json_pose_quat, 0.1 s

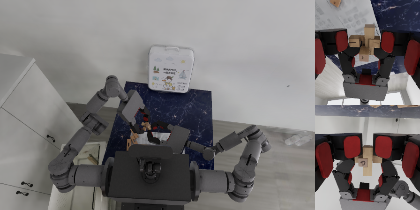R 392 48 139, 40 89 -20, -92 39 -11, 2. L 400 76 179, -10 -35 -93, 91 -42 6, 45. Camera -156 -29 1333, 54 2 -84, 4 -100 1
{"right": {"position": [0.392, 0.048, 0.139], "rotation": [0.549, -0.455, 0.627, 0.313], "gripper": 0.002}, "left": {"position": [0.400, 0.076, 0.179], "rotation": [0.121, 0.831, 0.524, -0.139], "gripper": 0.045}}

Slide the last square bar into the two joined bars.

{"right": {"gripper": 0.000}, "left": {"position": [0.400, 0.075, 0.179], "rotation": [0.121, 0.830, 0.528, -0.135], "gripper": 0.035}}
